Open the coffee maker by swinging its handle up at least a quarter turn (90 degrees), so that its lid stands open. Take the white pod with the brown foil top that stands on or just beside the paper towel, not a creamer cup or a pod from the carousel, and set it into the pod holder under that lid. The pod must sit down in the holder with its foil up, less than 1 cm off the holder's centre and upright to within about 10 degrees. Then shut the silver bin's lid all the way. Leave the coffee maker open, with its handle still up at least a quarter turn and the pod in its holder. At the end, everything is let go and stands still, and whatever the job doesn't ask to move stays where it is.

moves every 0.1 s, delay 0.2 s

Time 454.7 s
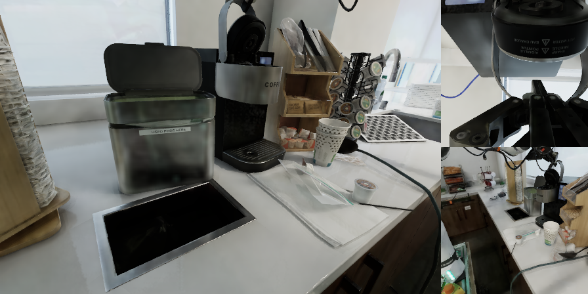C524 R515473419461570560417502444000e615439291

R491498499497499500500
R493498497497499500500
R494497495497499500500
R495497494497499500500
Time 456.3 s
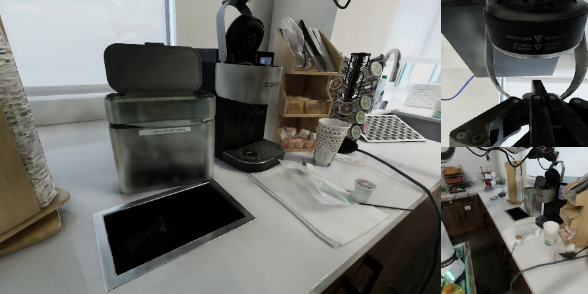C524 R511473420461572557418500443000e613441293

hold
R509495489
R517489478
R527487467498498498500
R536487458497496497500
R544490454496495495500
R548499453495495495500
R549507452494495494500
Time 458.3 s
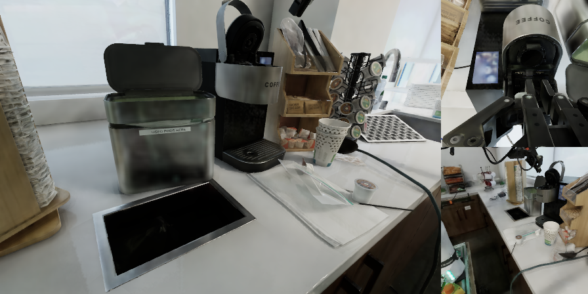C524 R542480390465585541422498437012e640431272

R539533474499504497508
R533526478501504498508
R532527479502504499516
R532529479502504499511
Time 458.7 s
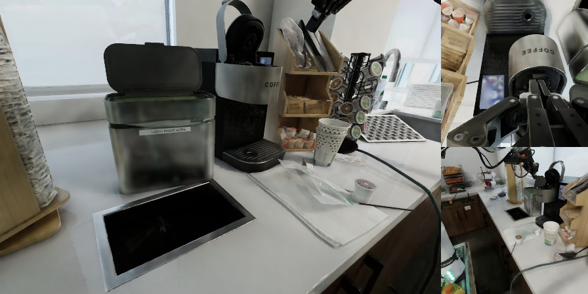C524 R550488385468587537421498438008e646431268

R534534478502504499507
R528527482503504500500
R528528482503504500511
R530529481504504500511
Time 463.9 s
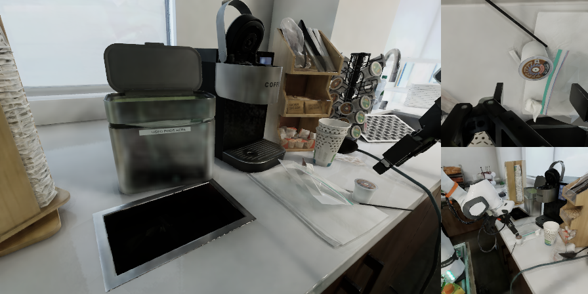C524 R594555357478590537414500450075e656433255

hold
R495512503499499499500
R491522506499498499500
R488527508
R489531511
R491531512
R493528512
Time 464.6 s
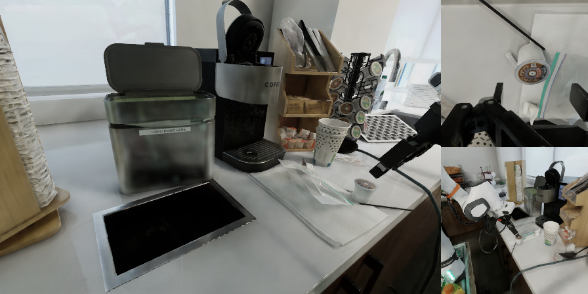C524 R592559357478591536414499449075e654432259

R495524511
R495518510
R495515509
R495513508
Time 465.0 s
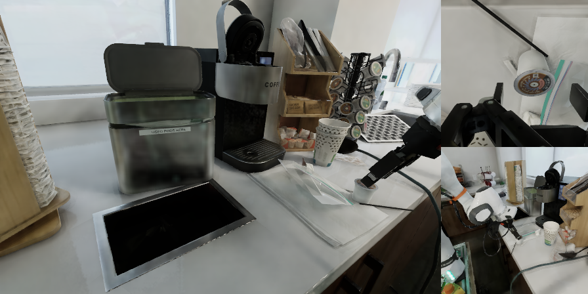C524 R591565359478591535414499448075e647431267

R495514507
R495515506
R496514506
R496512505
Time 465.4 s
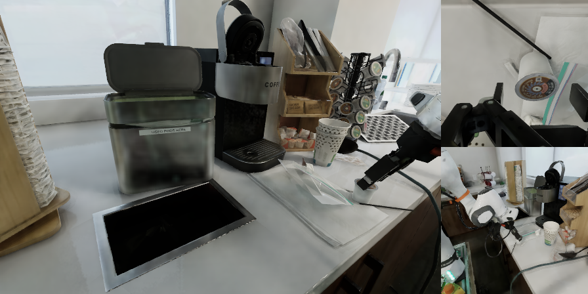C524 R591568360478591535414500448075e644431272

R496509505
R496506504
R496505504
R496505503
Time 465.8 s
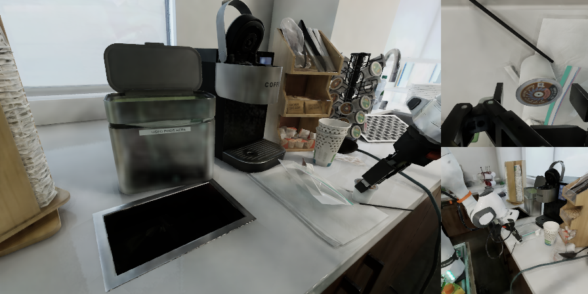C524 R591570360479591535414500448075e642431274

R496505503
R497505502
R499504502
R501502502
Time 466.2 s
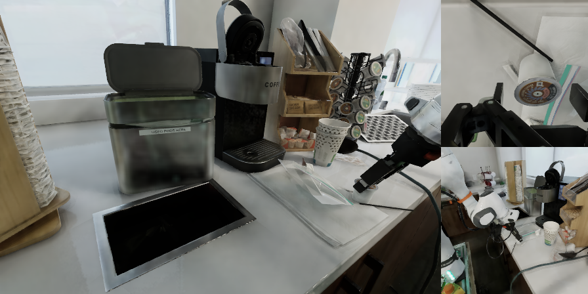C524 R590570361478591535415500448075e641432275

R502500502
R503499502
R503498501
R502498500
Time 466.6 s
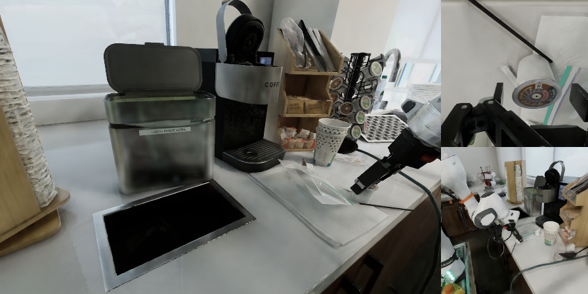C524 R589571361478591535415500448075e639432277

hold
hold
hold
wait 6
R501500498
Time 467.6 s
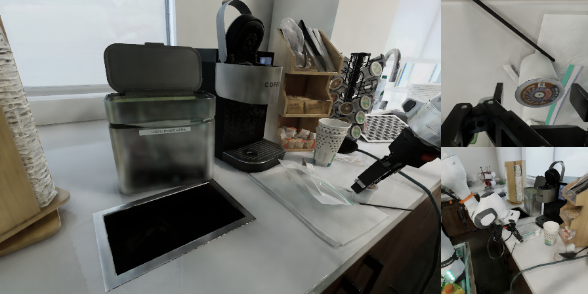C524 R590571362478591536414500448075e639432277

R501501498
R501501498
R501501498
R501501498
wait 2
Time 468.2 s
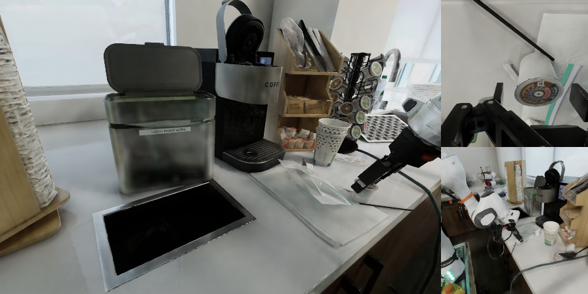C524 R589571362478591536414500448075e640432277

hold
hold
hold
R500500500500500500460
R500500500500500500460
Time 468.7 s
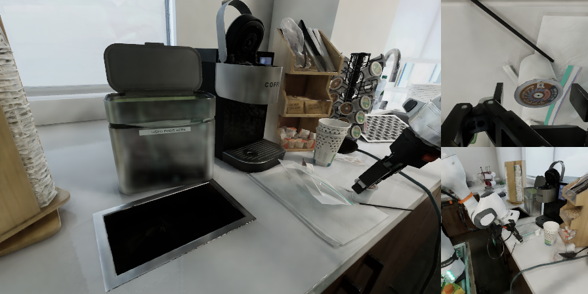C524 R590571361478591536414500448075e640432277

R500500500500500500460
R500500500500500500460
R500500500500500500460
R500500500500500500460
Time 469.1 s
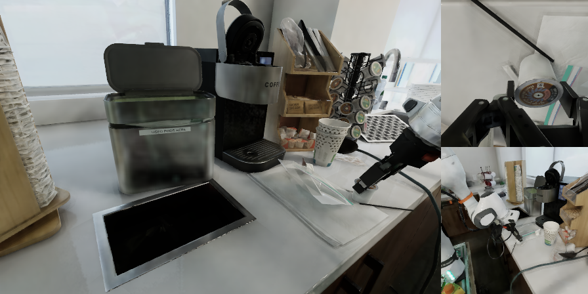C524 R590571361478591536415500448051e640432276

R500500500500500500460
R500500500500500500460
hold
hold
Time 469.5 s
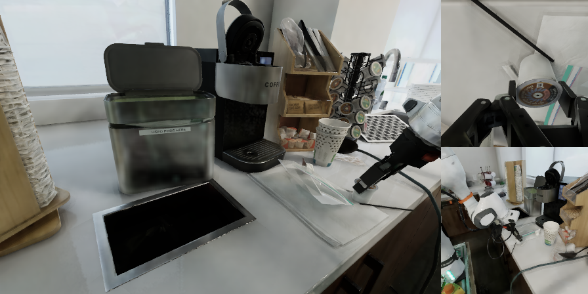C524 R590571361478591536415500448050e640432276

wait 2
R501485500
R501469499
R499446499
R496427500
R487416503
R480413504
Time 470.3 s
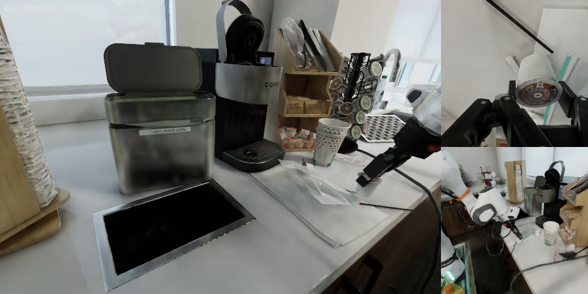C524 R590564362480591536414501448050e646432269

R470418508500498502490
R462425513
R455432518
R452436522498498499490
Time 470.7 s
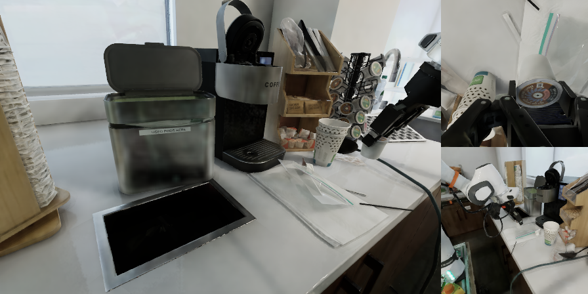C524 R586539363478590537415501448050e659434253

R450439526498498499490
R448440529
R447442531498499498490
R446443532498499498490
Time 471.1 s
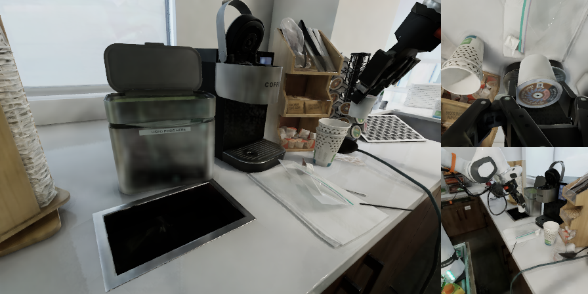C524 R574518367475589537416500445050e661435253

R444444534497499497490
R443446537497499497490
R445459539498500497490
R447473542498500497490
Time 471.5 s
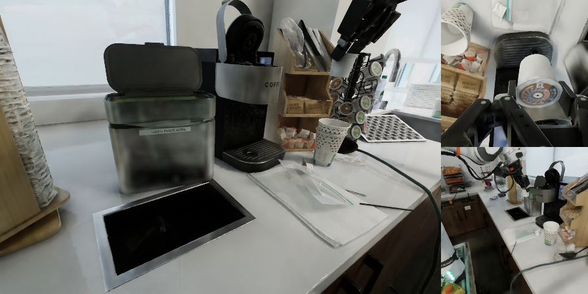C524 R561498373474589536417499444050e655433259

R449484542498500497490
R459493535498500497490
R460501537499501497490
R460506539
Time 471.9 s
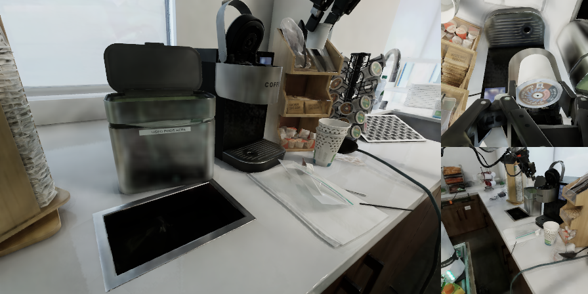C524 R549487381474590535418499443050e645431268

R458509540
R462510536
R466512535
R470512532
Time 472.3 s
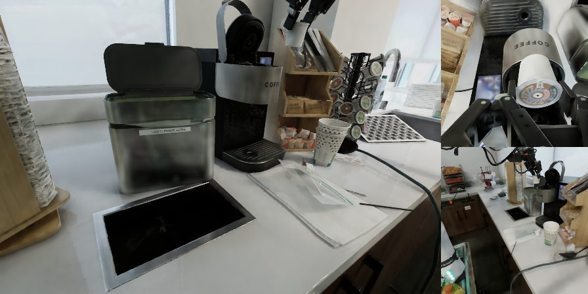C524 R540487389474590535418499443050e635432275

R474512529
R478511526
R481510524
R484509521
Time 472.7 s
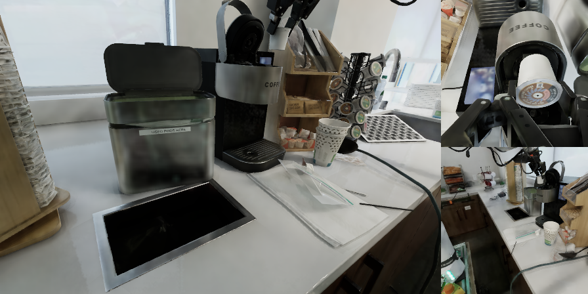C524 R533489395474590535418499443050e628433281

R486509519
R487509518
R487510518
R487510518
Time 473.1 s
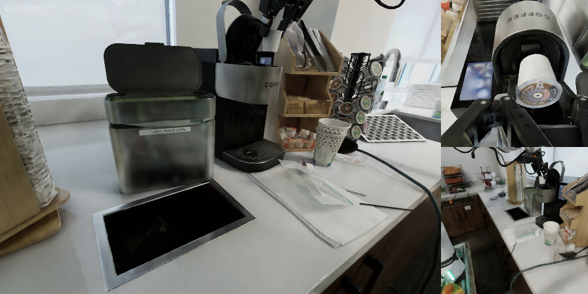C524 R530490399474590535418499443050e624435284

R489510516
R491509514
R493508512
R494507511
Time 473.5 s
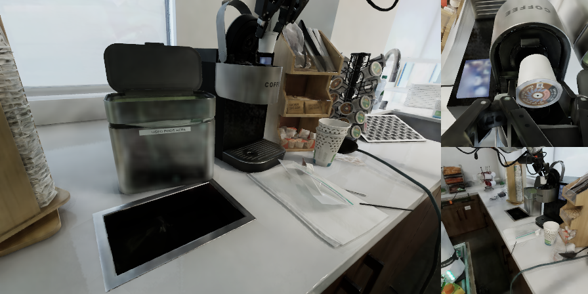C524 R528491401474590535418499443050e622436286

R495507510
R495506509
R495505506
R496502503
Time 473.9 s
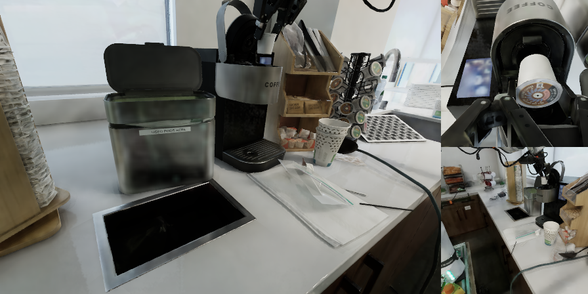C524 R528492402475590535417499444050e620437287

R498500500
R500498498
R501498497
R502499497
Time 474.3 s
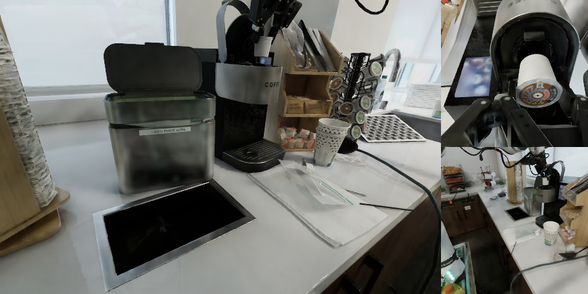C524 R526493404477591535417500444050e618438289

R502500498
R502500498
R502500497
R502500497
R502500497
R502500497
R499507500
R497515502
R496522503
R496525504
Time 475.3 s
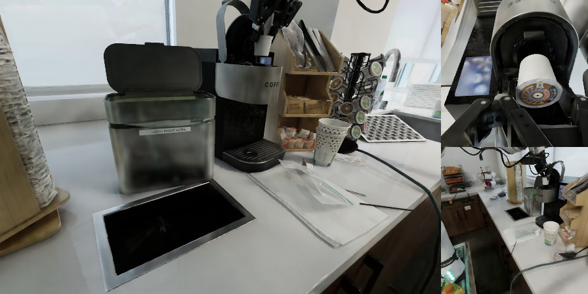C524 R526493404477591535417500444050e618438289

R494519505
R493518507
R493515507
R493515507502500502490
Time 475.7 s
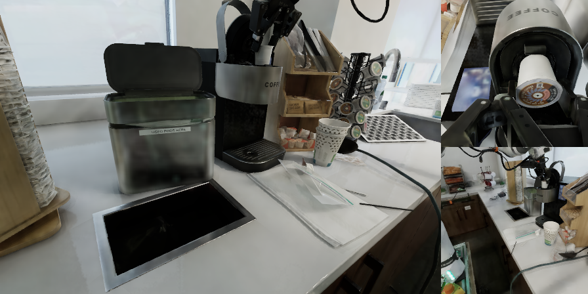C524 R527499403478592533417501444050e618438289

R494515506
R494518506
R495520505
R495519505
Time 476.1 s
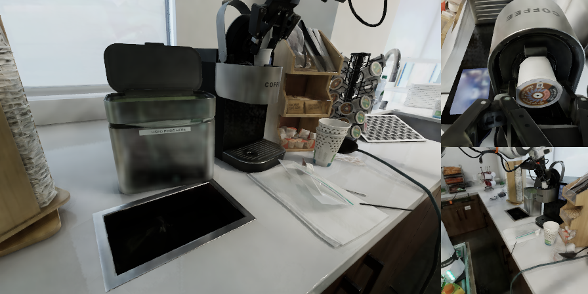C524 R527501403477591534417500444050e618438289

R495516505
R495512505
R495508505
R495506505
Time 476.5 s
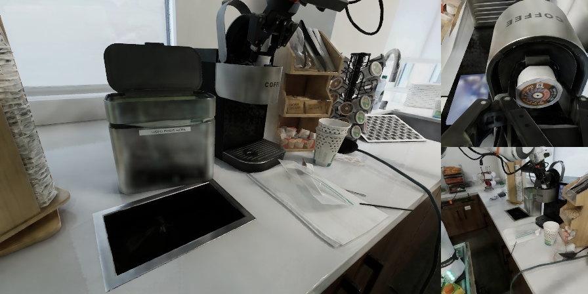C524 R526504403478591534417500444050e617438290

R495506505
R495506505
R495506505
R496505505
R496503504
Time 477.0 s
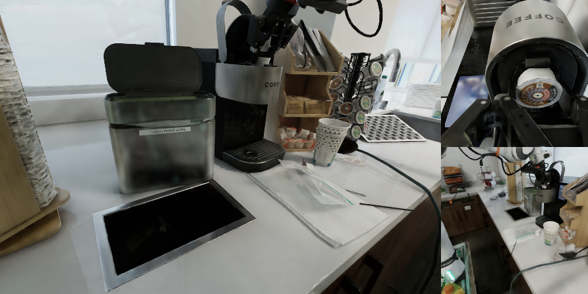C524 R526505404477591534417500444050e617438290

R498500503
R499498502
R500498501
R500498501
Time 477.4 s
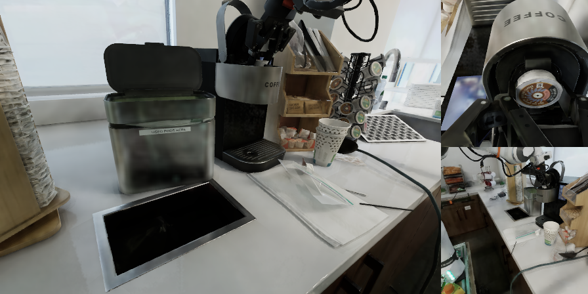C524 R525507404477591534417500444050e616439290

hold
hold
hold
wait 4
R500499499500500500514
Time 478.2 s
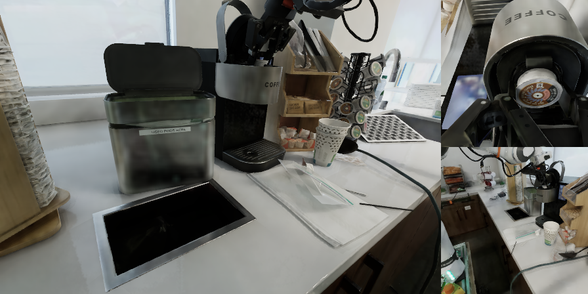C524 R525507405476591535417500444050e616439290

R500500499500500500514
R501500499500500500514
R501500500500500500508
hold
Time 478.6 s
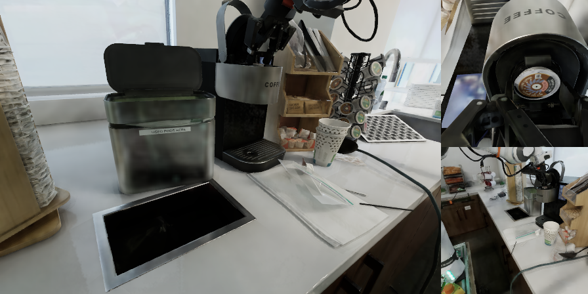C524 R525506405476591535417500444056e616439290

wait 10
R504486493
R508473488500499500500
R513456475503493497509
R518445463506488494509
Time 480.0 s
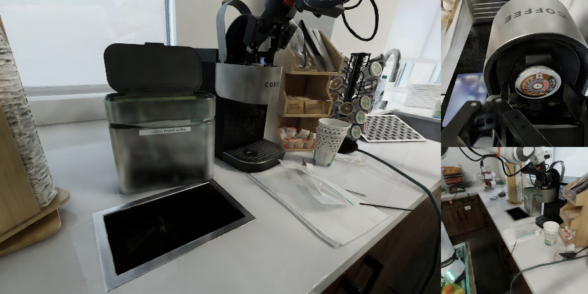C524 R525506405476591535417500444063e616439290

R515448455509483490513
R510456450511480488506
R498473450511478487507
R488486454512478486500
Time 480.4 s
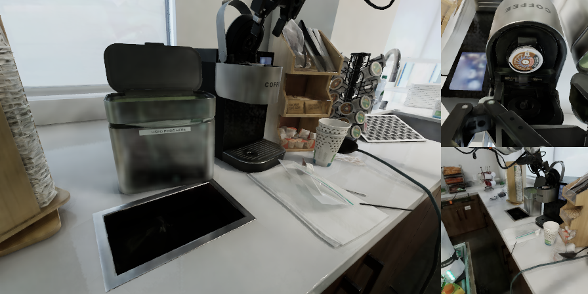C524 R527489397474588539424506435077e624435284

R481494460512477486505
R477498464513477486500
R472500473513477487500
R468502480514478487500
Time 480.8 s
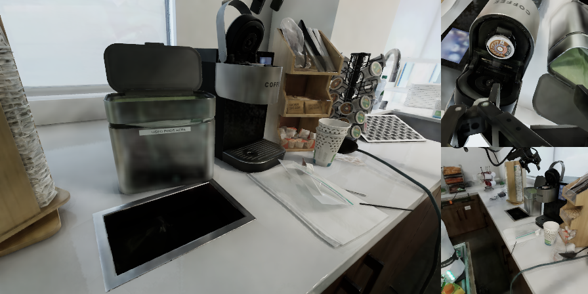C524 R522481385474586543440520423083e629433278

R462505491514478488500
R457510501514479489500
R462511508511483491500
R460513516511485492500
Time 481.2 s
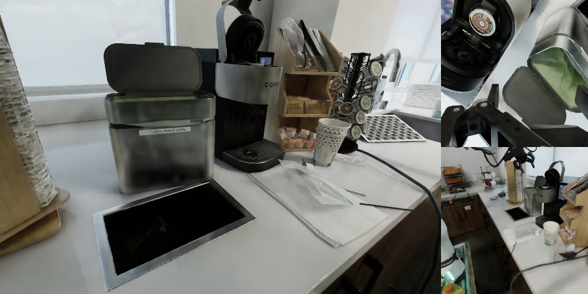C524 R511481375473584547465537414085e627433276

R457513521511486492500
R452514524511485492500
R448515525511485492500
R446516526511485492500
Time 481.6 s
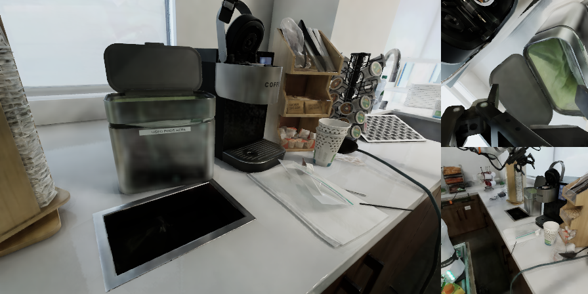C524 R501485377471581550482547413085e620435280

R446516526511485493500
R457512522509489494500
R457511522510489494500
R456511522510488494500
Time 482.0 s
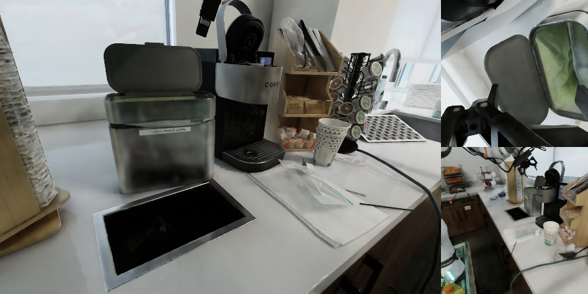C524 R490489381469580552496553416085e612438284

R453511522511486494500
R459511520509489495500
R462511520509490495500
R466509519508491495500
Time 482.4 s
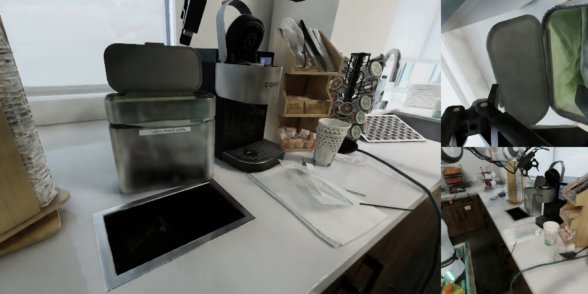C524 R479493385466578553510559420085e603444289

R469507517508492496500
R472506516507493496500
R476506514506494497500
R479505513506495497500
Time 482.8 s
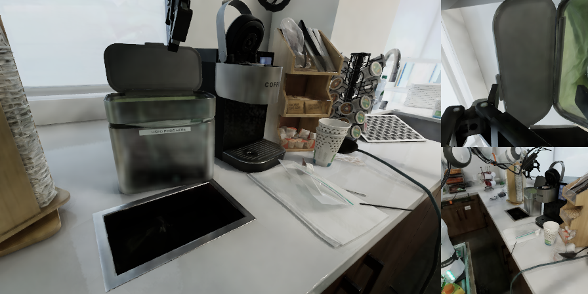C524 R471496388464576554519562424085e596449293

R482505512505496498500
R483505511505496498500
R484505511505496498500
R484505510505496498500
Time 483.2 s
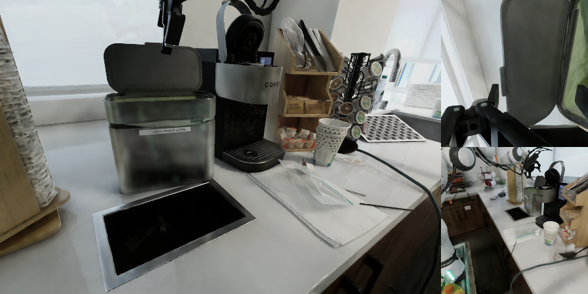C524 R467497390463575554523564427085e593452295

R486504509504497498500
R489503508504498498500
R491502507504499499500
R493502506503499499500
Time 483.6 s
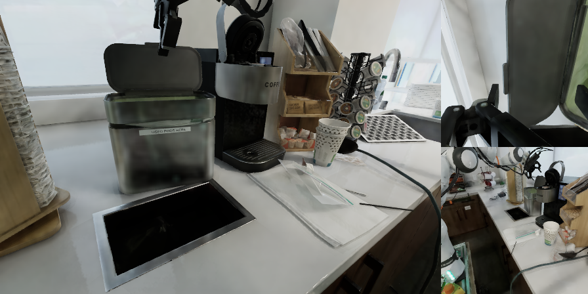C524 R465498391463575555526565429085e591455296

R494502505503499499500
R494503505503499499500
R494503504
R495503503
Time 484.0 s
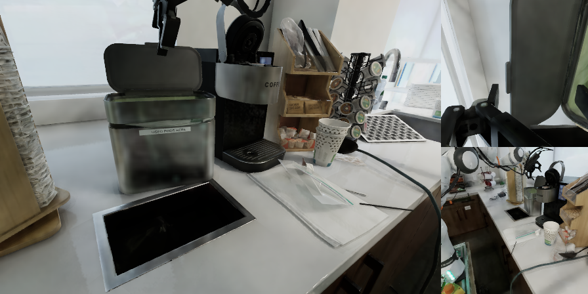C524 R464497392462574555526566430085e591456297

R497501502
hold
hold
hold
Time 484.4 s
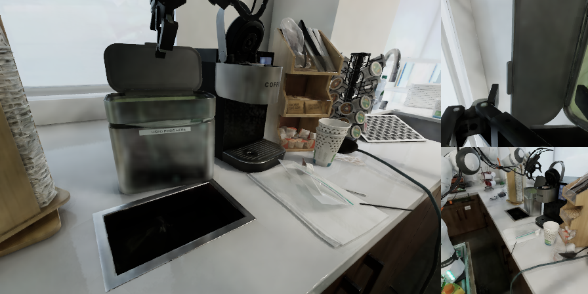C524 R462499393463574556528567431085e589457297

hold
hold
hold
hold
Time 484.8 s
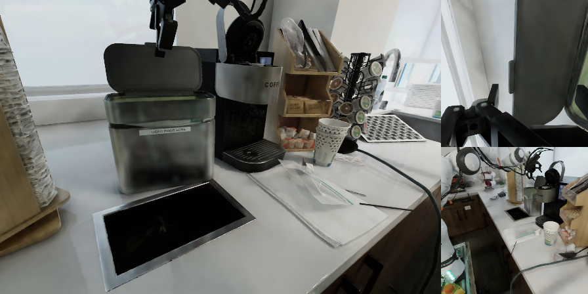C524 R462498393463573557527567431085e589458298

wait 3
R497511508
R492522518
R492522518
R488526521
R486527522
R488522514
R491517506
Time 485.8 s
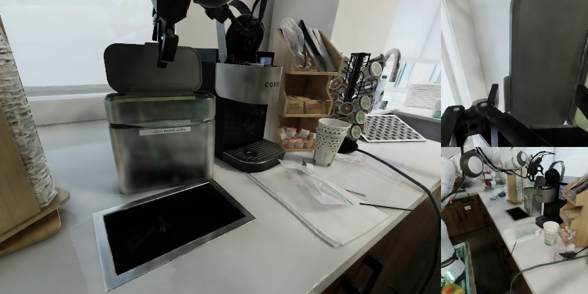C524 R462505398463574557527567431085e587461300

R496507493
R501498483
R507489474500499500489
R514484467499500499489
